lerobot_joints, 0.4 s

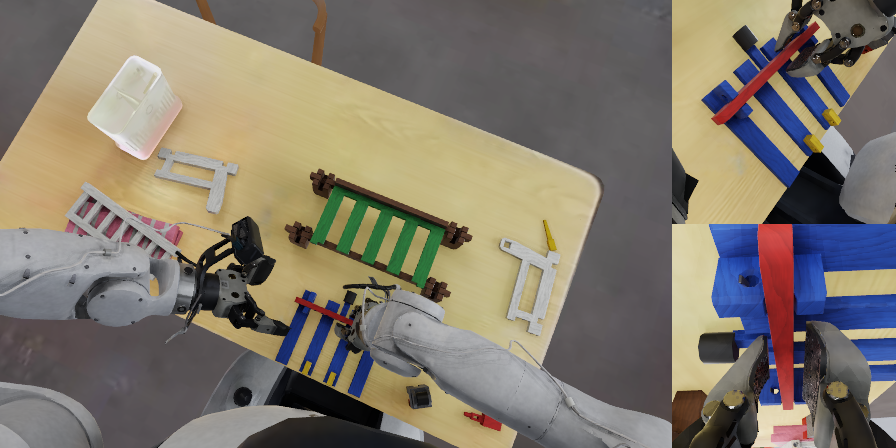R joints -31 -63 -4 -106 140 5 -66, 240 25 27, -3 27 -96, -100 0 3, 20. L joints -17 -13 70 -125 10 -14 14, 227 149 139, 30 -81 -50, -61 -56 56, 119. Camera 204 42 920, 22 9 -97, 39 -92 0
{"right_j1.pos": -30.8, "right_j2.pos": -63.1, "right_j3.pos": -4.0, "right_j4.pos": -105.8, "right_j5.pos": 140.3, "right_j6.pos": 4.9, "right_j7.pos": -65.9, "right_grip.pos": 16, "left_j1.pos": -16.9, "left_j2.pos": -13.2, "left_j3.pos": 70.3, "left_j4.pos": -124.9, "left_j5.pos": 9.6, "left_j6.pos": -13.9, "left_j7.pos": 14.4, "left_grip.pos": 99}

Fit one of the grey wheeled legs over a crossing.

{"right_j1.pos": -28.3, "right_j2.pos": -60.3, "right_j3.pos": -1.7, "right_j4.pos": -111.6, "right_j5.pos": 143.6, "right_j6.pos": 4.1, "right_j7.pos": -69.8, "right_grip.pos": 17, "left_j1.pos": -16.9, "left_j2.pos": -13.2, "left_j3.pos": 70.3, "left_j4.pos": -124.9, "left_j5.pos": 9.6, "left_j6.pos": -13.9, "left_j7.pos": 14.4, "left_grip.pos": 100}
